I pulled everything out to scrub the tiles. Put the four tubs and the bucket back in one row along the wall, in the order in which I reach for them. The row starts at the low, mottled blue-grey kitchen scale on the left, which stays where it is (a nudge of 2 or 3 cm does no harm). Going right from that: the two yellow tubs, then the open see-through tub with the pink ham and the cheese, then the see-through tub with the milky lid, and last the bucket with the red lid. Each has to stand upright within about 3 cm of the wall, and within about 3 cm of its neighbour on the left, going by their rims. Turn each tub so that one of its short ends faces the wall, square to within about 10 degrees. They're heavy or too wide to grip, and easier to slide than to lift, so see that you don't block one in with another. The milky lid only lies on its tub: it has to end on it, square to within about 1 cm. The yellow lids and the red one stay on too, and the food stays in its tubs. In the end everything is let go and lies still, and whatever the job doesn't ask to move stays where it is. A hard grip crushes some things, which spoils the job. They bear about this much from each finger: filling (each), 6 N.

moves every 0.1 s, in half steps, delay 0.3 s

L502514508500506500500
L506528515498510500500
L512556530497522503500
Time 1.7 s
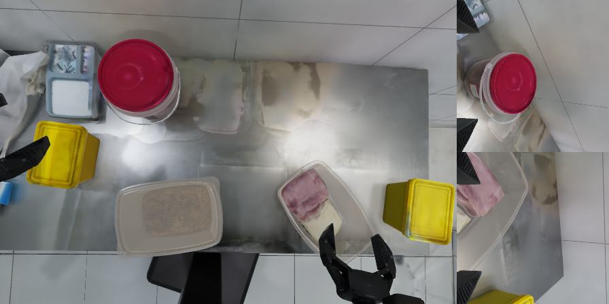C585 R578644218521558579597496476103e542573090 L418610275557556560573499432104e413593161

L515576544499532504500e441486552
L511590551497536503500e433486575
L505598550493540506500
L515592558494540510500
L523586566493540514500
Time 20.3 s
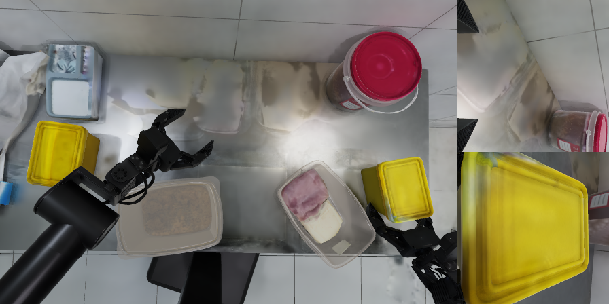C585 R620674229487566574599501517098e602576121 L489658281563552558567500426104e403593177

R445492574504468501490
R441492575502468501490
R441492575502470500490
R435492578502474500490
R434492579504476501490
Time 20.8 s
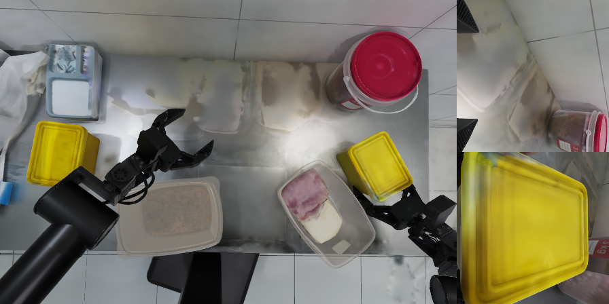C585 R604674246463566565587501549098e602583138 L489658281563552558567500426104e403593177

R430492582504480501490
R429492584502484501490
R425492585500490502490
R425492585
R422492584502502500490
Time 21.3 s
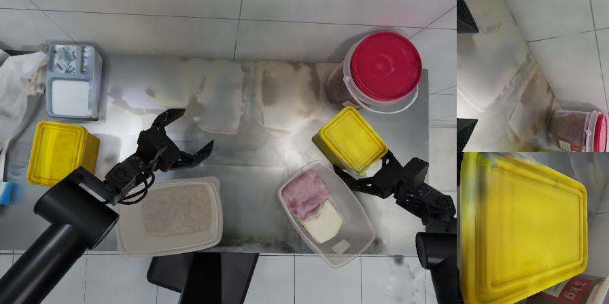C585 R590674262451566557576500565098e599588155 L489658281563552558567500426104e403593177

R422492582502508500490
R420492574502514501490
R418492568502518501490
R420492560502524501490
R421492553502530501490e436530506
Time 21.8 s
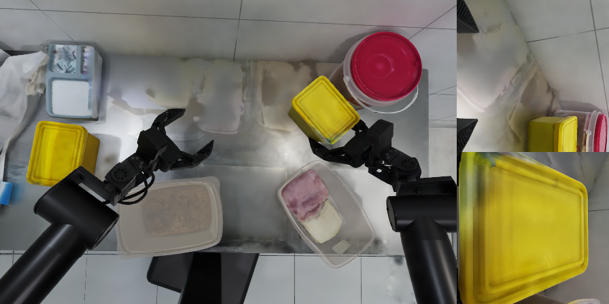C585 R572674282451567556576501565098e591592170 L489658281563552558567500426104e403593177

R420492541502532501490e430532499
R420492535503534503490
R421492529503536503490
R422492526503538503490
R424492519501536504490e432512507
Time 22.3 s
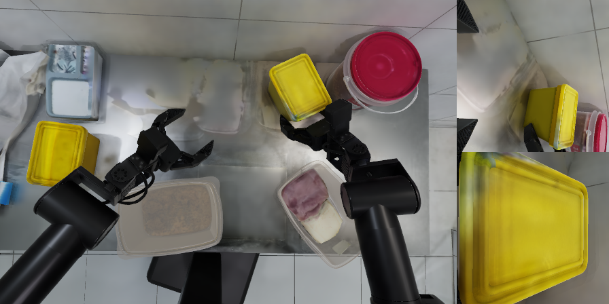C585 R553674297470567568591499541098e575598173 L489658281563552558567500426104e403593177

R428494516501536504490e439504512
R439496513502528501490
R439498512503522503490
R461500510500516502490
R471502507500508500490
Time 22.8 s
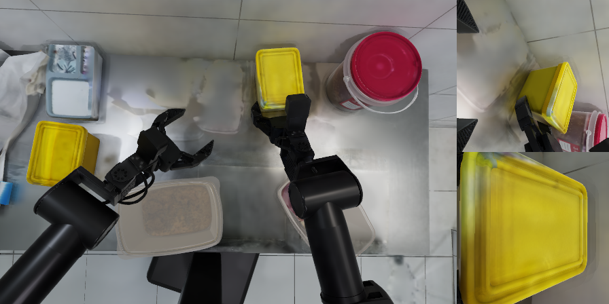C585 R539674302494566575600499509098e558602174 L489658281563552558567500426104e403593177

R483500504
R488500501
R492500500
R492500500
R494500500
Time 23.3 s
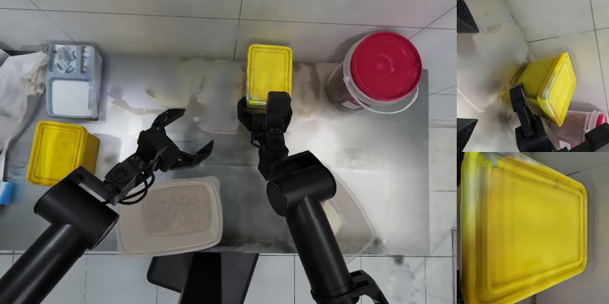C585 R531674304504566575600500495097e554601179 L489658281563552558567500426104e403593177

R494500500
R496500499
R496500499
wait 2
R498500499500500500514
R498500500500500500506
R500500500500500500505
R506500500e526494512
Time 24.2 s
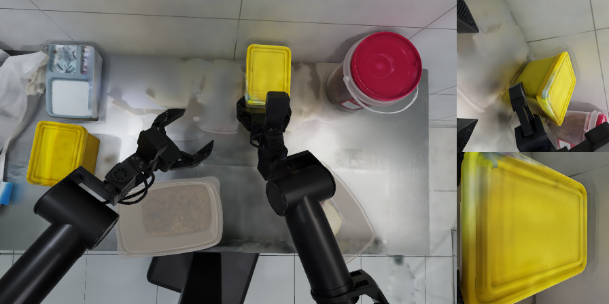C585 R530674304503566575600500496097e555601179 L489658281563552558567500426104e403593177

R507500480e538498494
R508502461
R500496434
R497492414
R504478420496500501500e556504438
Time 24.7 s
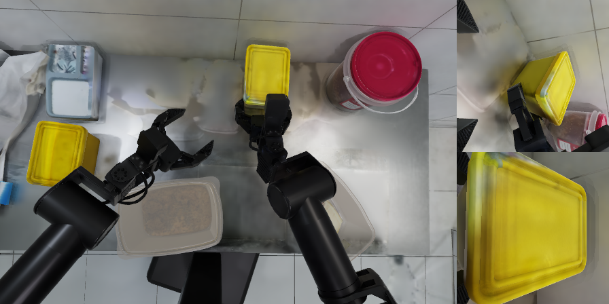C585 R530674302503565576600500496102e559601178 L489658281563552558567500426104e403593177

R511472429494498501500e562496451
R544442439494490501492 L512502505498492500500
R565426432489486505492 L525504508499486502500
R593412435489486505484 L559500514497478503500
R593410435489484507487 L577502519493468504500
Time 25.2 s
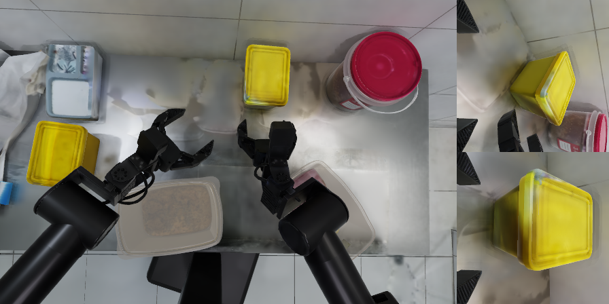C585 R531669286503566575600500497102e568603165 L489658281563552558567500426104e403593177

R601422429491484506481 L601500522494460500500
R604434422493482506486 L606504520494456500500
R605448411493482506479e596402415 L612514509489458499500e638530514
R606450407495482505485e587384412 L615514504489460499500e621520537
R603462403493480506480 L601516501492460500500
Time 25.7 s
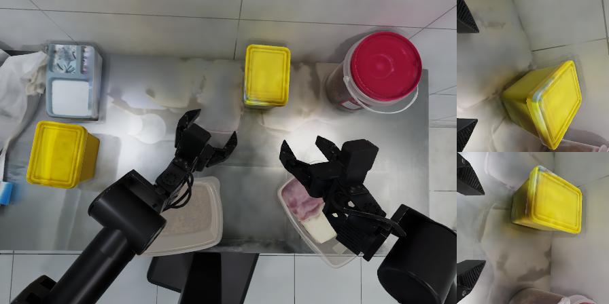C585 R552647266484573566599509514080e597588149 L502663285540559571586502450104e424602176

R603474401493476504486 L593512499495460497500
R597498403493470504482 L574514508498468499500
R591524404493470504488 L562514517498474500500e549494611
R557528434492482502492 L536502520502486501500e525494582
R537540441492482500492 L520496530505498503500
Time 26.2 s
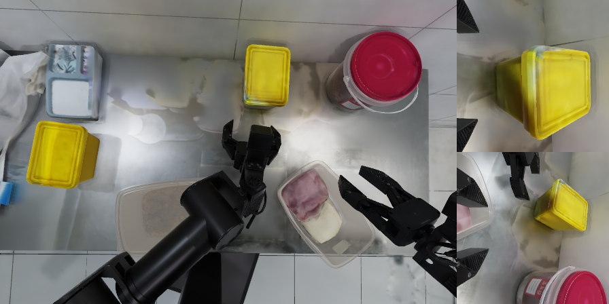C585 R576635244464573558592517536053e617557131 L524669284510565575599500488104e449606187

R537536449497478505493 L509508527500496502500
R533538467497486503494 L508504516
R515528496499498502500e472588456 L506496509
R503502518505504503500 L504496501e489498523
R502494516505504503500 L504498499e489498523
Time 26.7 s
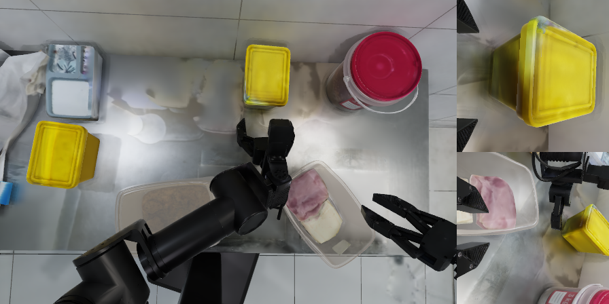C585 R587640229450573546580520556039e623537133 L530672288501566575600501498104e456605201

R502496508 L502494508
R501498506
R501498506 L499504496
R501498504 L500504498
R501498504
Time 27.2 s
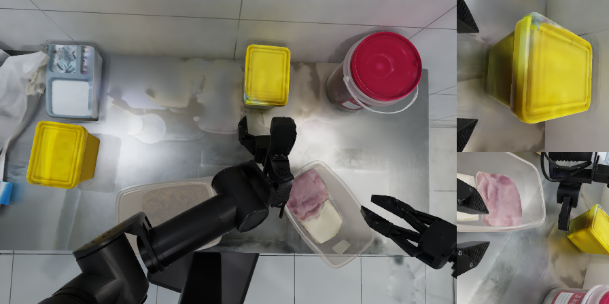C585 R589644227448573545579521558037e619548127 L531671289501565576600501498104e456605204

hold
hold
hold
hold
L497510519
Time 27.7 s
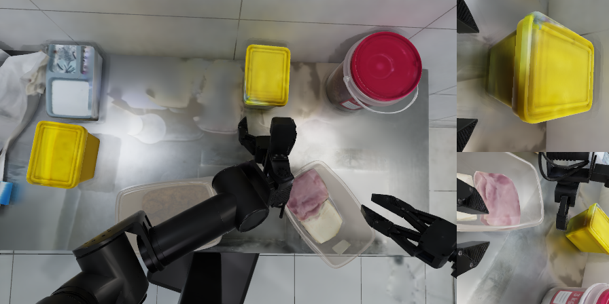C585 R589644228448572546579521557037e619548128 L531672289501566575600501499104e456605205

L496518540
L498512556
L501504562e511484553
L502498555e508484554
L499492554
L504492530504502499460
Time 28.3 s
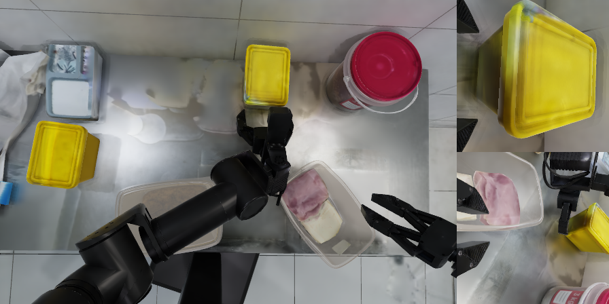C585 R589644228448572546579521557037e619548128 L530675296501567575600501499104e458603209

L505492511501500498460
L504496501500500498461e494494518
L502496501500500500466e491494523
L503494503502502501466
L503490503502502500466
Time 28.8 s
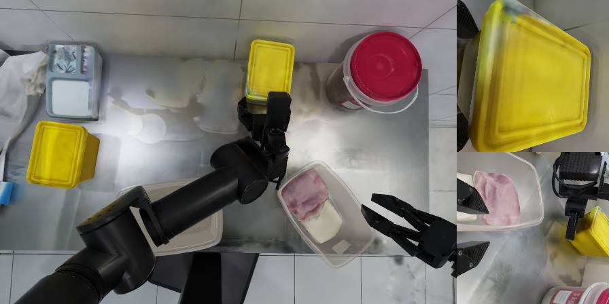C585 R589644228448572546579521557037e619548128 L530675304501566575600501499094e459601216

L488490503
L474490503
L445492504e434502517
L424496503e415500516
L404498504
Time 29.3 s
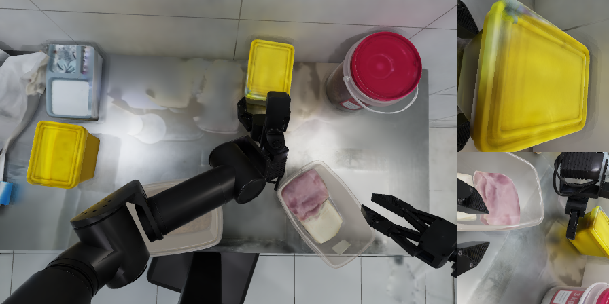C585 R589644228448572546579521557037e619548128 L530674303502566575600500498095e457601218

L395500500
L392502499
L390502499
L391502501
L389502504e415482476
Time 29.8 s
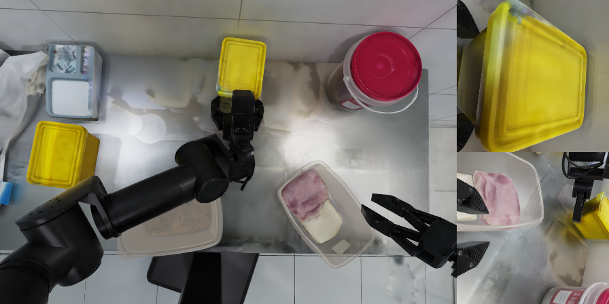C585 R589644228448572546579521557037e619548128 L511673304502565576600500497095e438601219

L392502507e423480474
L394504506
L411504506
L424502509
L439504512
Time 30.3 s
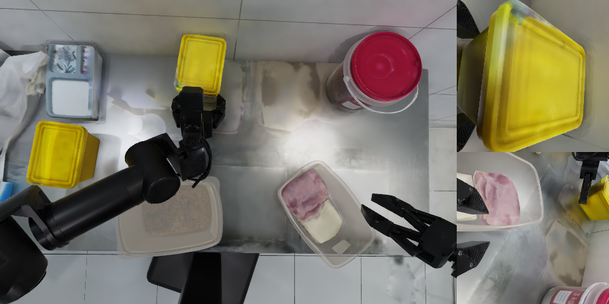C585 R589644228448572546579521557037e619548128 L483673306502565576600500497095e415597215

L443506512
L455506509
L461504510e486494493
L479500507e494498493
L487498505
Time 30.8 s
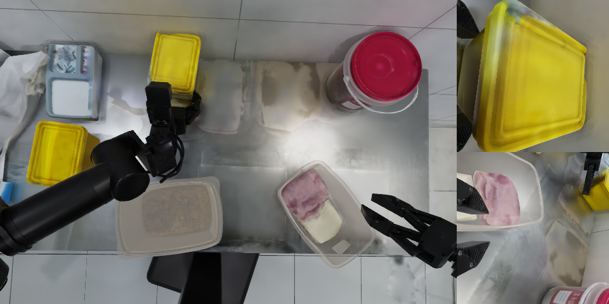C585 R589644228448572546579521557037e619548128 L467674308502566575600500497094e405592214

L495498505
L497498505
L497498505
L497498505
L497498505
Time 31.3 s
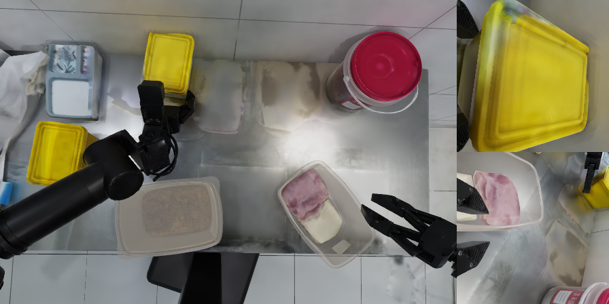C585 R589644228448572546579521557037e619548128 L464675309502566575600501497094e404592212

L497498503
L497496503
L497496505
L497498505
L497498503
L497498503
L496498501500496500490
L494496500500494500490
L495498497500490500490
L499498494501488498490
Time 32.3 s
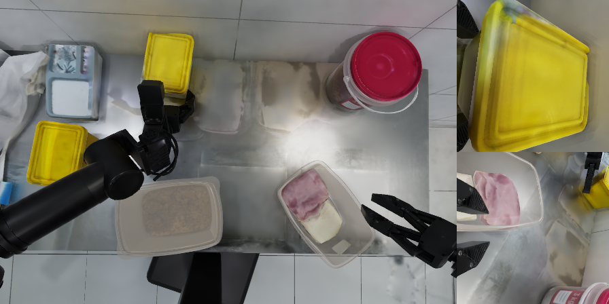C585 R589644228448572546579521557037e619548128 L464675309501566575600500498094e404592213

L502500491501490498490
L499502490500492500490
L502502493
L503502495
L503502495
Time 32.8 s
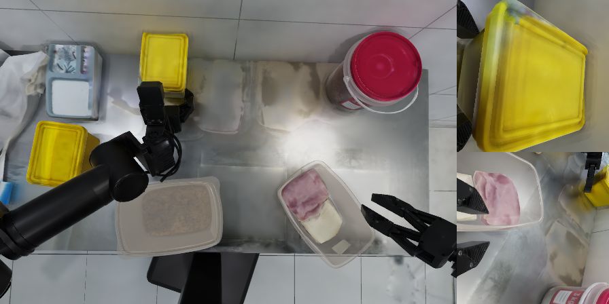C585 R589644228448572546579521557037e619548128 L462674309495565576600501506094e406593212

L503502495
L503502495
L503502495
L503502495
L503502495
L501502498
L501502498
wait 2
R493512506 L501502498498500499514
R485522512 L501502498500500498509
R474528521 L500500500500502500508
R472530528 L498502499499500502505
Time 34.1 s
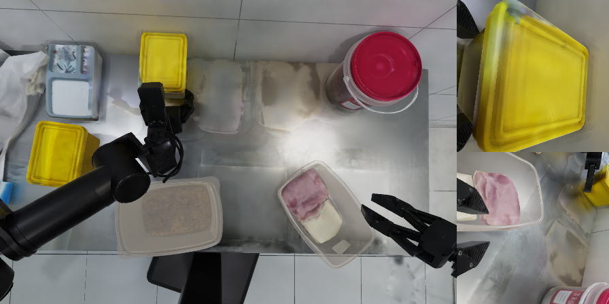C585 R589644228448572546579521557037e619548128 L462674308494565576600501508094e406594211

R470530528 L499504480
R472528526 L502502460
R478522520 L505498431
R482518517 L505490416
R490510511500500500463 L498480418498504500500
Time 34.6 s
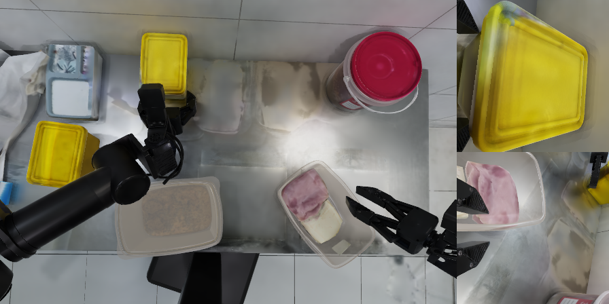C585 R584653233449573545580521557037e615562129 L463674306494565576600500508103e405593210

R495502503500500500463 L489474426500506500500e457476460
R498498500500500500474 L466456422502514500500e427446459
R500500500500500500492 L449444408500520500500
R500498500500500500492 L433438401501526504500
R500496500500500500492 L434438397503530503500
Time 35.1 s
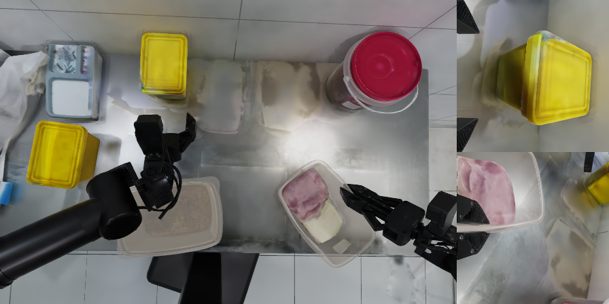C585 R581656235448573545579521557009e613567131 L463669290496565576600500506103e398591203

R493494512500502500492 L431442394501532504500
R484494525500506500492 L432448389499534504500
R465494550502510501492 L436454388501536504500e476372574
R448494565502514501492 L437462382499538504500e501402582
R437494578502516501492 L435478376498538507500
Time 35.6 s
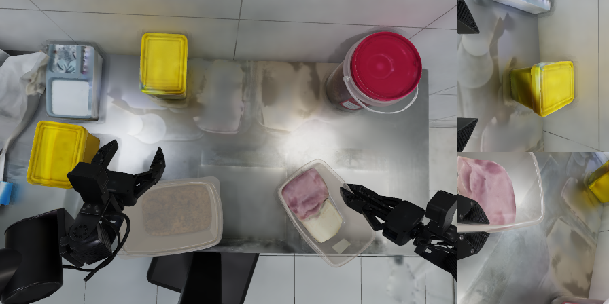C585 R581656235449573545580521556009e613567131 L450651268514561578599498484103e376562203

R432494581503518503492 L438482386501540506500
R428494582503518503492 L446500386499542504500
R426494581500518502492 L450518385497542505500e499504496
R425494579500518502492 L453534390495540505500
R425494579501518504492 L453550390490540511500
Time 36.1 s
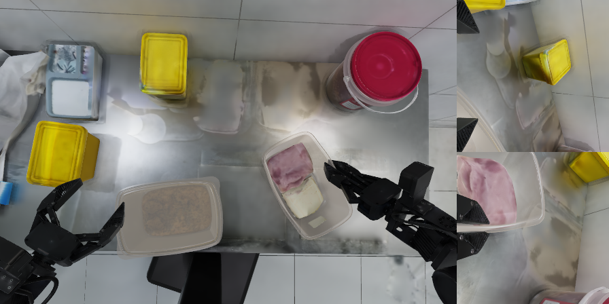C585 R569656253458573553588520542009e604581140 L436638238543557570586499449103e374540218

R425494579501518504492e419556562 L459560403487538516500
R425494579503520503492e413550564 L463568412486536518500
R425494579501520504492 L483562434488530518500
R425494577501518504492 L500556452492524517500
R423494578501518504492 L535544483496516509500
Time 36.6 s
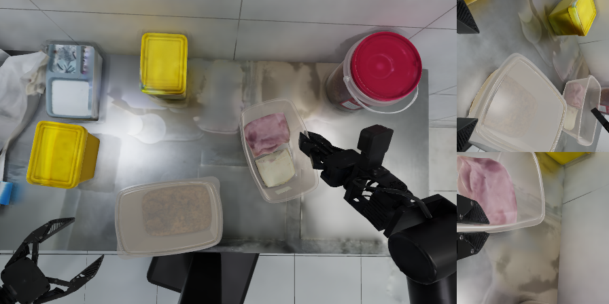C585 R553656273469574560595519525009e588595155 L427649211561565546561500421103e373541214

R422494576500518502492 L557538504497508505500
R422494574500516502492 L553528515
R424494573501514504492 L538520519
R435496562501512504492e465486556 L518510512
R445498551500510502492e482482550 L506502509
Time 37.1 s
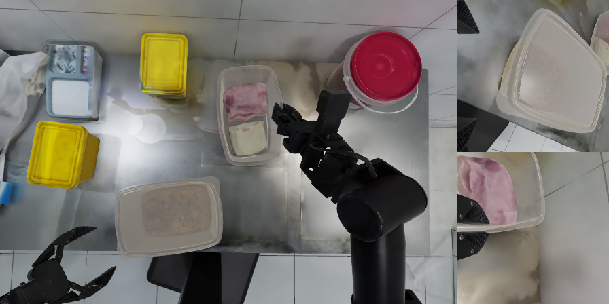C585 R537656292481573565598519507009e567601171 L432662203560574531546499411103e372543212

R466498538
R473498525502502500492
R485498512
R491498504
R494498501
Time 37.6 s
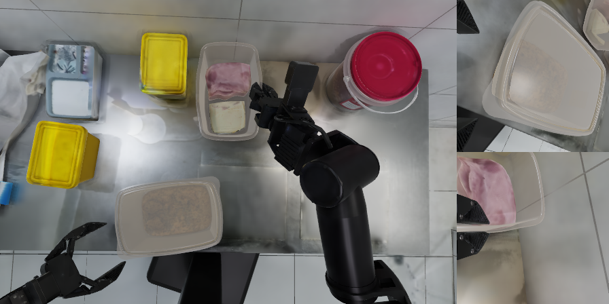C585 R525656305486573567598521498009e558599183 L435663204560574531547499412103e372544211

R494498501
R494498500
R494498500
R494498501
R494498501
R494498501
R496498501
R498500500
hold
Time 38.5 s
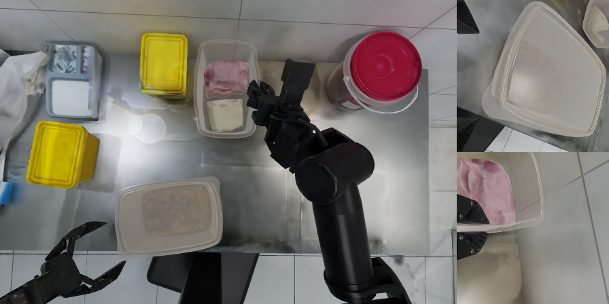C585 R524656306486573567598520498009e557598184 L435663205560574531547500412103e372544211

hold
R500498500500500500528
R500498500500500500528
R502500500500500500523 L509510504
R504502499500502500508e531492509 L519518510
R509488485e543494497 L534530520
R518478475 L548538527
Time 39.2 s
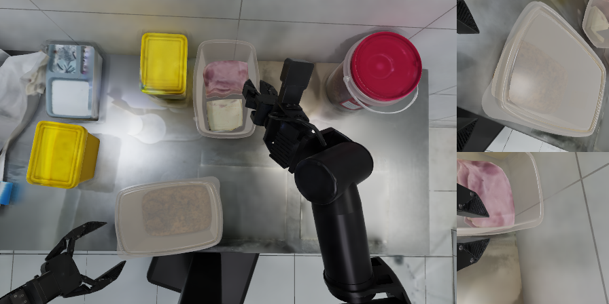C585 R523655306486572567598521498027e557598184 L435663205560574531547500412103e372544211

R510456458 L549534531
R512446443 L543528530
R518452442e548504461 L532516527
R517466444500500500500e553500464 L522506529
R527494419500498494508 L525500527502506500500
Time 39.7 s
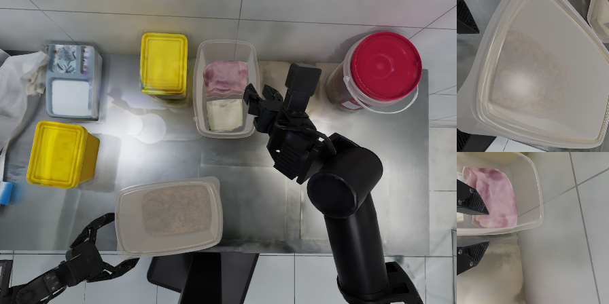C585 R524648300486573567598521498035e564599180 L444673209560574530546499411103e372550204

R530512393502496493508 L533498523502512500500
R538532373500496494513 L547496529502518500500
R538540368502496493509 L559494538501522498500
R538544366502496493513 L565490545503524497500
R534548359500496494509 L563492546503524497500
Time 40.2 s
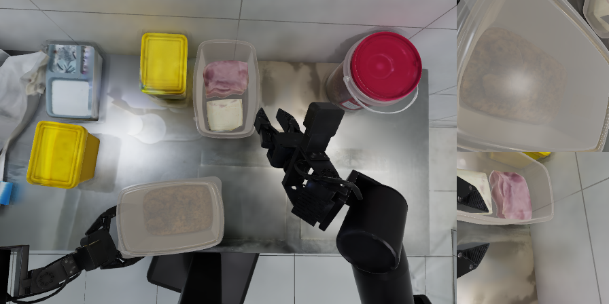C585 R531643281487571569599517500042e576600163 L451675214561575527541500409103e372553203

R534546359500496494513 L565492543503524497500
R532548358499496496509 L565492543503524497500
R534550357499496496513 L566492541503526497500
R536550357499496494509e532416401 L566492541503526497500
R535550355499496496513e526416415 L568490540503526497500e521548493
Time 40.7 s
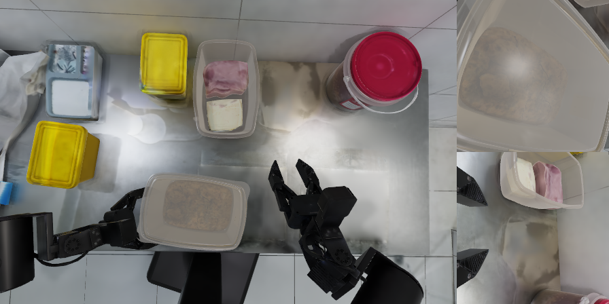C585 R541650254490567573599510504057e590592134 L463675221565575514522499402103e374556206

R537550356499498496509 L568492538503526497500e525552494
R542552357497500495513 L569492534503524495500
R541548362499500496509 L564494533503526497500
R536542381500500498510 L563494527501526498500
R531540397498500499507 L565494527503528497500
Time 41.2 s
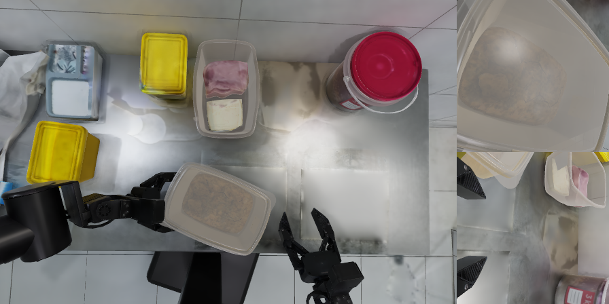C585 R552659219491563577599503510076e599571111 L480675228567574495494499400103e379567206

R523524430498502499506 L566494524503528497500
R520520449 L566496524501528498500
R514508476 L559496522501524498500
R509506487e496496493 L553494520503520497500
R507502496e497498495 L538496513501516498500
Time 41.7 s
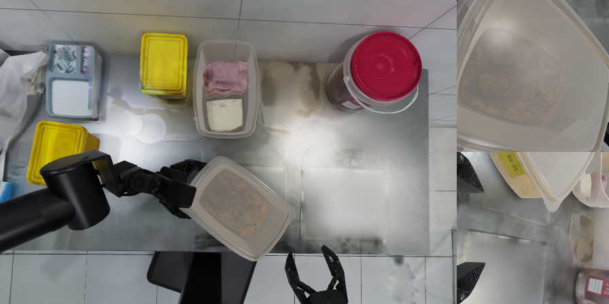C585 R558667197490562578599500513088e600562105 L494675233563574478468499405103e389579211

R507500496 L529496507501512498500e527520508
R508500498 L515498502e514512498
R508500498 L508498500
R504500499
hold
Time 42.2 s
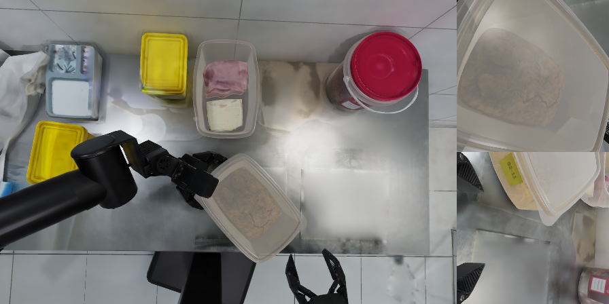C585 R559667194490563577599500512089e599561104 L503674236560574469454500411104e398586216

hold
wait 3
L484496500
L469492502
L450472515
L442454525
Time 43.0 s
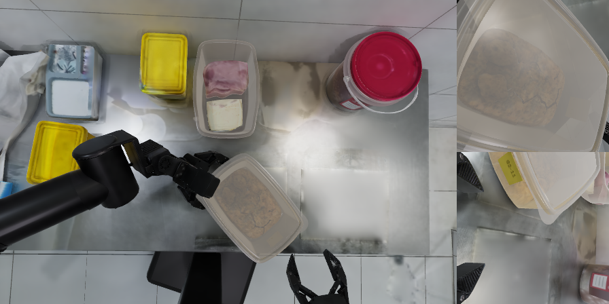C585 R559667194491563577599500511089e600561104 L503674236560573469454500411104e398586216

L440452530
L445456527
L455468509500488500500
L462478497500478500500
L466498463496464501492
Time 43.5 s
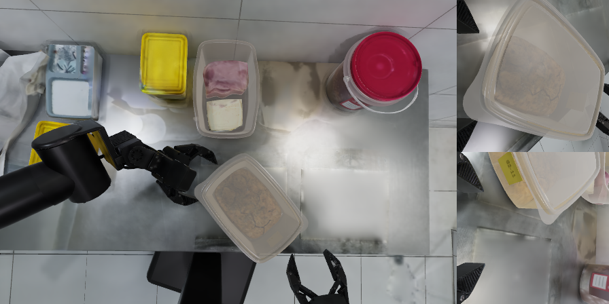C585 R559667194491563577599500511089e600561104 L492665240561573469454500411104e389577216

L472506445496452499492e453444454
L473512418493448498487e458450449
L479514408493446498491
L482510397492448502488
L488500398492448502491
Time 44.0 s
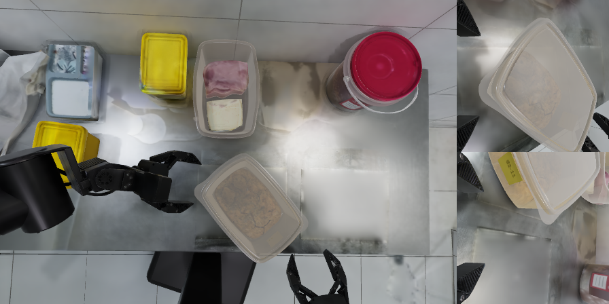C585 R559667194491563577599500511089e600561104 L486660238570571492486503401097e379565211

L496492402494448500490
L500490405492450500493
L509494423492458500493
L514498443496464499500e517526399
L519506470498478499500e521528422
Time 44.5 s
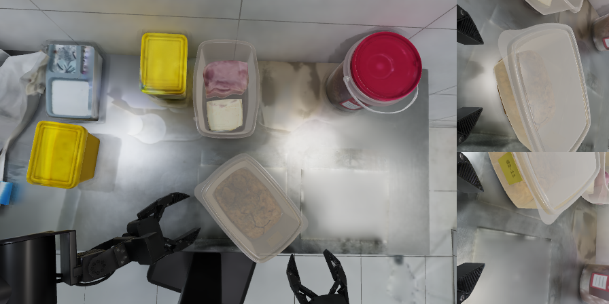C585 R559667194491563577599500511089e600561104 L483660220566570527536503407081e374560196

L518514483496488499500
L510510499
L504504499
hold
hold
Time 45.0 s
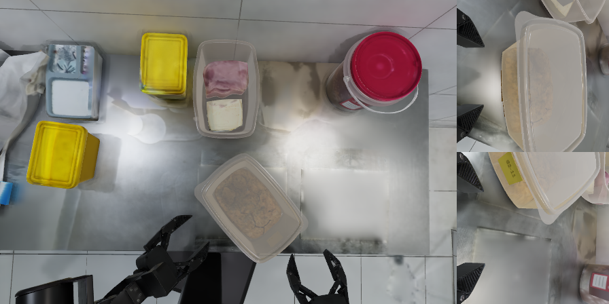C585 R559668194491563577599500511089e600561104 L487661211559571540556500417076e378566179

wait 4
L508508506
L518516512
L533528523
L543536530
L546534536
L544528534
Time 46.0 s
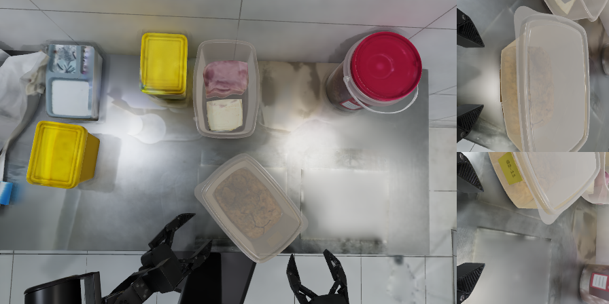C585 R559668194491563577599500511089e600561104 L488663212558571540556500417076e379568178

L536516528
L528506522
L524500523500508498500
L525498525500514498500
L533496539502520500500
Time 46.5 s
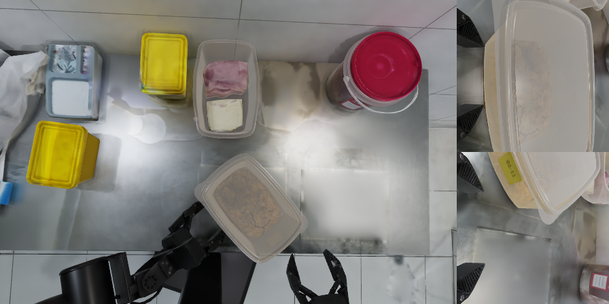C585 R559668194491563577599500511089e600561104 L497671218558571540556500417076e388580176

L542496545502524500500
L548492552503526497500
L550492551503526497500
L552494551502524500500e535532547
L556492550502524500500e542534545
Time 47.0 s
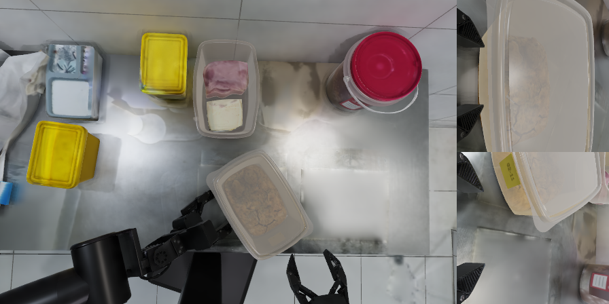C585 R559668194491563577599500511089e600561104 L505672224563572530544499410076e391585183

L561490546503522497500
L563492544503522497500
L564492539501524498500
L564492539504522499500
L556492535504518499500
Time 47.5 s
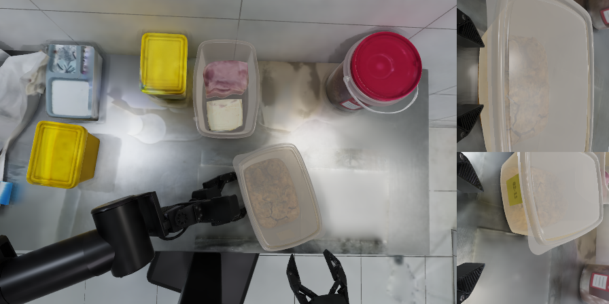C585 R559668194491563577599500511089e600561104 L519672234569571513519499402076e401593197

L552492526501518498500
L538494521501512498500
L529492517501508498500
L516494506
L507494504
